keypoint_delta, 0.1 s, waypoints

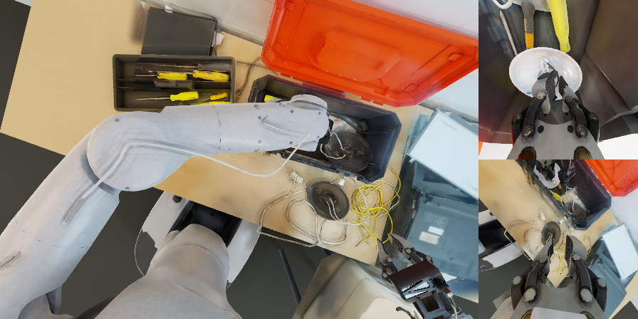R 313 469 -222, -26 74 62, 85 -14 52, 21. L 120 699 27, 0 100 0, -23 0 -97, 1. Camera 770, -1 100 -10, 100 1 0

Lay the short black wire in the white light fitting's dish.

R500501500503499502496500497 L500500499496500482505500519
